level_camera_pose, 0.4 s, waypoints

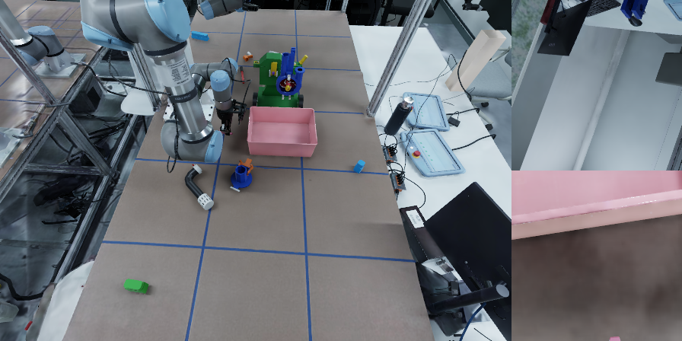R -138 961 905, 2 100 0, -21 1 -98, 14. L 111 462 1161, 77 4 -63, 58 35 73, 44. Camera 1012, 0 82 57, 100 0 0
R466740476502600500479501402014 L528615540577504437558535573044

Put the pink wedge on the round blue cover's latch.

R490709490524591535459542419000 L528615540577504437558535573045
